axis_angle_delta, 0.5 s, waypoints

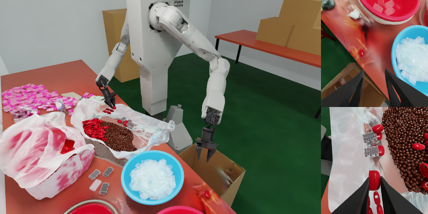R 342 -66 97, -14 55 -82, 97 26 1, 23. L 184 775 199, 45 34 -83, 77 -62 16, 44. Base. Camera 722 1207 967, -45 -69 -56, -84 55 0

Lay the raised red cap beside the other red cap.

right position: -0.6 6.0 6.4; rotation: 0.97 0.23 0.05 18.4; gripper: 1.3
left position: -0.5 -13.3 0.8; rotation: -0.79 -0.56 -0.24 28.6; gripper: 6.1
base: 0.0 0.0 0.0
